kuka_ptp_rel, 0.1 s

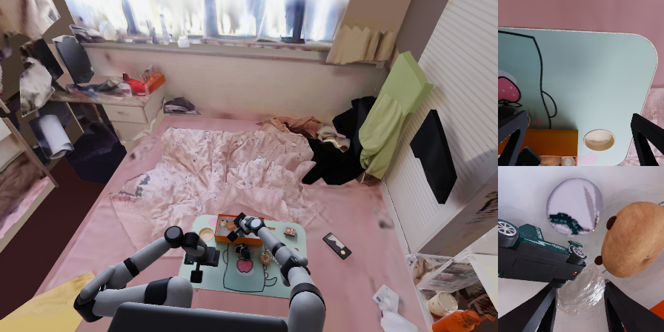R joints -38 -1 -47 -53 -70 -11 -48, 588 40 29, 39 17 -91, 53 77 37, 39. L joints -11 76 -14 -141 -27 -48 -87, 315 177 163, 3 1 -100, 0 100 1, 89. Camera -122 -30 1197, 71 4 -71, 7 -100 2

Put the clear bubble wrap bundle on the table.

R: PTP_REL {A1 -0.34, A2 1.23, A3 -0.68, A4 -2.35, A5 1.22, A6 0.61, A7 -1.36}
R: GRIP(33.1)
